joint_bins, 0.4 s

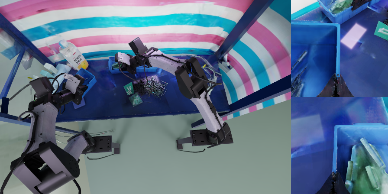R joints 38 144 114 -23 -37 -38, 407 147 43, 0 77 -64, 100 -1 -1, 2. L joints 26 65 36 -33 43 53, 268 311 127, 60 -47 -65, -62 -78 0, 2. Camera -28 34 798, 32 -2 -95, -7 -100 0

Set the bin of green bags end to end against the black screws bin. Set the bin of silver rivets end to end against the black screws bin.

128 128 128 130 127 128 78 128 128 128 128 128 128 0
